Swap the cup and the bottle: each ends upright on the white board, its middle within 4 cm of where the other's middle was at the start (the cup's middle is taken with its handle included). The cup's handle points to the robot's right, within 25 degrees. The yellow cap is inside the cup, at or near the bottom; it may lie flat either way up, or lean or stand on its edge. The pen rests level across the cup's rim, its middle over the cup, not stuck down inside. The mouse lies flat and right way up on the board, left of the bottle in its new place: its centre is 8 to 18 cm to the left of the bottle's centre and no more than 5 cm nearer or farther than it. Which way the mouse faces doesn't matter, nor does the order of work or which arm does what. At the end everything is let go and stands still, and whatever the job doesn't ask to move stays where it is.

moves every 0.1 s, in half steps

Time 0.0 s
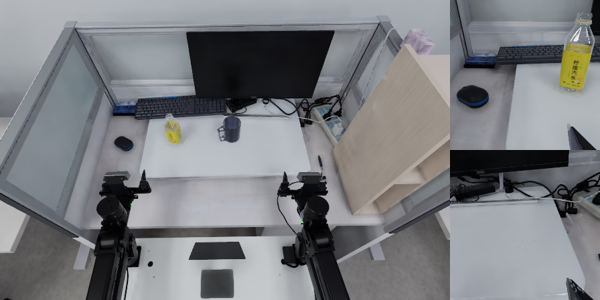C556 R567700361494516599599510504088 L417695360496511599600499504088

R484496523496488499500 L509494512498500501474
R467490546491476498500 L518486522496500499474
R443468578488452495500 L531464539496500499486
R429452598489434491500 L539450552496498499500
R422454600488420487500 L546444562492498500500
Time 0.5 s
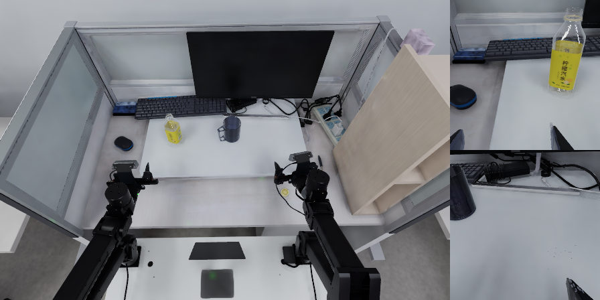C556 R557698376466533588594510533088 L425692367498521598600500502062

R423464591485418483500 L547444566489496499500
R427474580484418479500 L550446567487496497500
R431486573481418476500 L551454567483498498500
R432490570482418474500 L553456566481498499500
R431490567484418473500 L553462564479498499500
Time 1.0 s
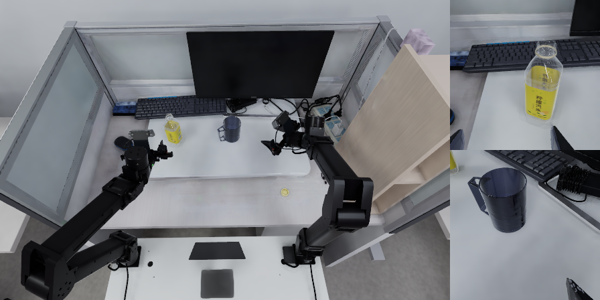C556 R541692400430552549559504581088 L437680384497534594600501503062

R427490568488420472500 L549466557481498499500
R428488570490422472500 L543468552484498500500
R440490554492438479500 L533476539487498499500
R457496531492456486500 L524484529492498500500
R479498506494478491500 L512492513
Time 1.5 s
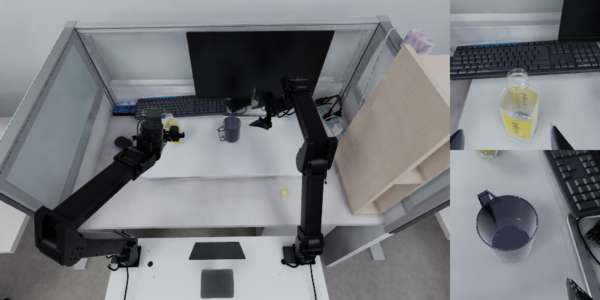C556 R527689418426566511516500599088 L446675395497544590600501503062

R494502487493490496500 L503496503
R501496487 L500496500
R500496492 L500494500
R500498492 L500494500
R500496494 L500496500
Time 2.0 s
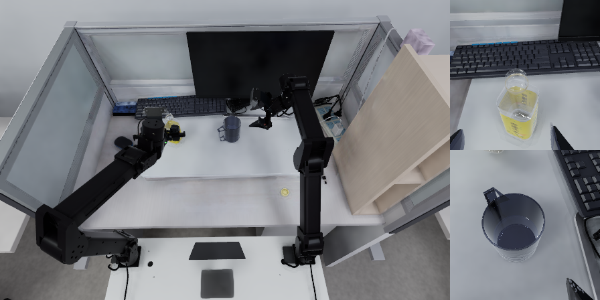C556 R527689417427568508513502599088 L446675395496544589600502503062

R498496494
R499498498
hold
hold
R486518504 L500506515
R473538507 L502516529
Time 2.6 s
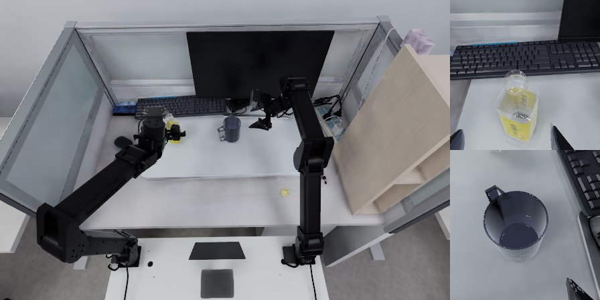C556 R526692417427568507513504599088 L447675396496545589600501504062

R456558514 L504528551
R441560518 L503532563
R445546519506502500500 L502524562
R455532518506504500500 L504516553
R463522516 L504508545
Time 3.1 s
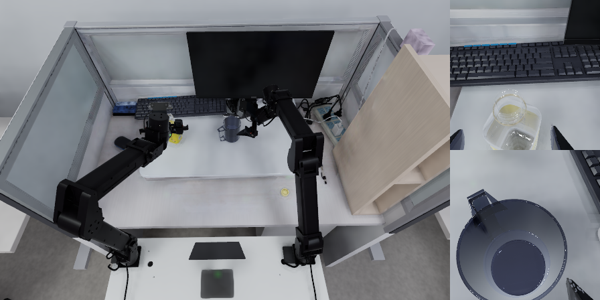C556 R514705418426567506511503599088 L447682409495545589600501505062

R465520516 L502506539
R462518512 L501504535
R461520511 L501502533
R475512509501502498460 L499500521502504499460
R492506508501502498460 L501498510502504499460
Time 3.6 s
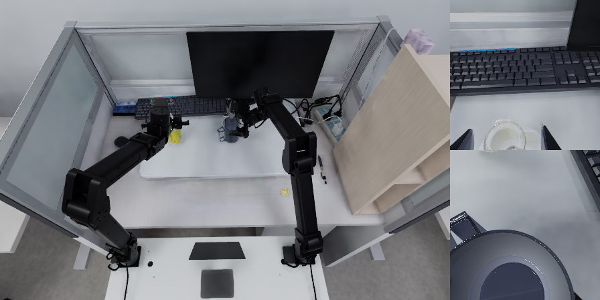C556 R506708419426567507511503599075 L447684415496545589600501504039

R502500506501502498460 L501496504502504499460
R502500506501502498460 L501498502502502499471
R502500506501502498460 L502498501502502499474
R502500506 L502498501502502499474
R503500503 L501498502502502499474
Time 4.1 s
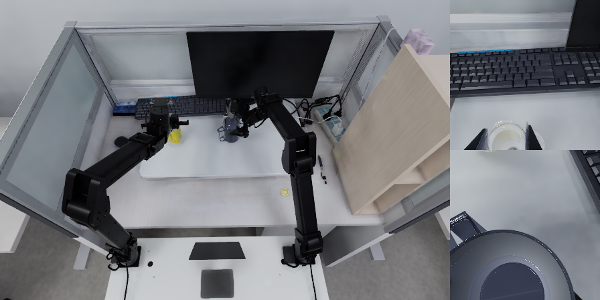C556 R506708420426567507512503599075 L447684415497545589600501503027

R501482504 L501480502
R501464504 L501462502
R498450501 L500448500
R495444495 L498444501
R494464493 L498460499
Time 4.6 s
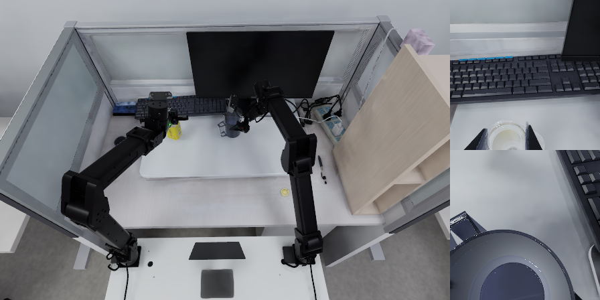C556 R507701421428569509513501599075 L447677416498545589600500502027

R494484493 L498480499
R494492493 L498490499
R493490496 L498488499
R493488498 L500488500
R493488496 L500488500
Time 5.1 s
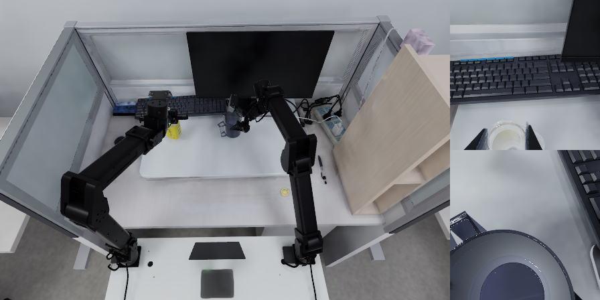C556 R507701421428569508513502599075 L447677416498545589600501502027

R493488496 L498488501
R493490496 L498492499
R495492497 L498496501
R498494499
R500494500
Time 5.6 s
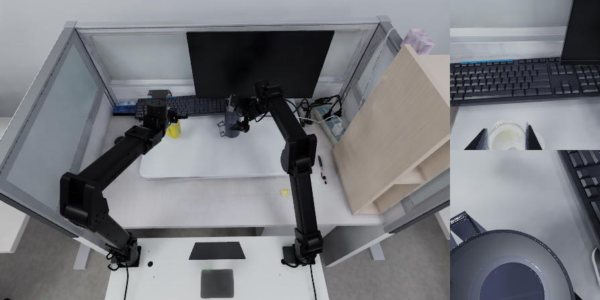C556 R507700420427568507513503599075 L447675416498544590600500502027

R500496500
R500496500
hold
hold
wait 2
R517500485500524500490 L519500501500506500490
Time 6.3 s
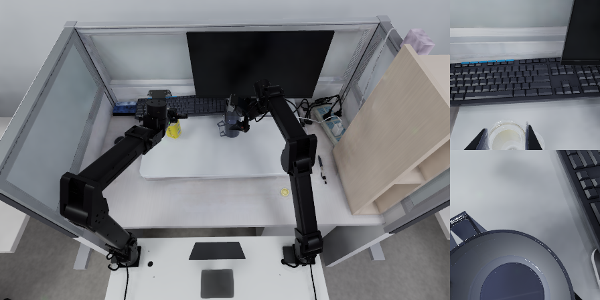C556 R507700419427568508514504599075 L447675416498544590600500503027

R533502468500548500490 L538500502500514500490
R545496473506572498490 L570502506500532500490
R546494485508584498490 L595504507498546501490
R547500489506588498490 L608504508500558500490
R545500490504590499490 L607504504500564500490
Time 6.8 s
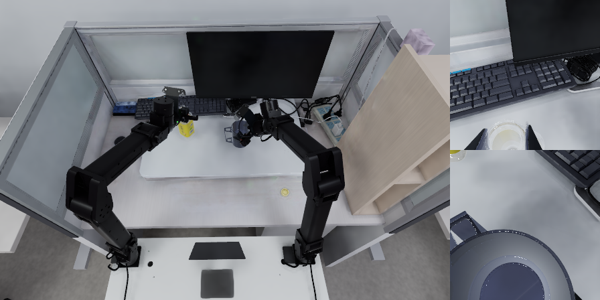C556 R516701408442569543562503578075 L463675418523545587597501474027

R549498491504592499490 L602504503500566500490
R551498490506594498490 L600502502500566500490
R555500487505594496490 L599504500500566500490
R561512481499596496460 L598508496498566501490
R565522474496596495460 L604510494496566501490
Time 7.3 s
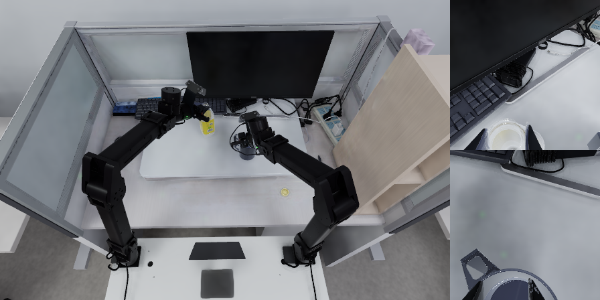C556 R523699402480568571597502525024 L485675421561544566573501432027

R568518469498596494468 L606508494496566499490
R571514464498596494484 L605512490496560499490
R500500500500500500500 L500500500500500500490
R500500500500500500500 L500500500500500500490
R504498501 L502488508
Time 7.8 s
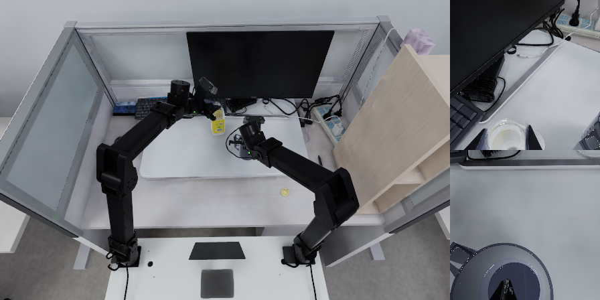C556 R526699397496569572600507498000 L495675423572544554559502420027

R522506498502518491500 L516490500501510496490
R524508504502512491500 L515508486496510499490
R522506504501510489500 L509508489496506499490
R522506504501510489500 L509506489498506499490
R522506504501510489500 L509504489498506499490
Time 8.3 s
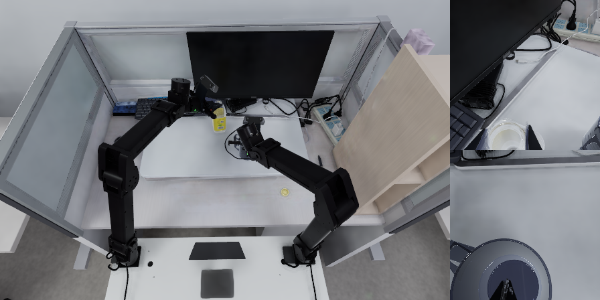C556 R527699397500569572600505495000 L496674423573543552557502418027

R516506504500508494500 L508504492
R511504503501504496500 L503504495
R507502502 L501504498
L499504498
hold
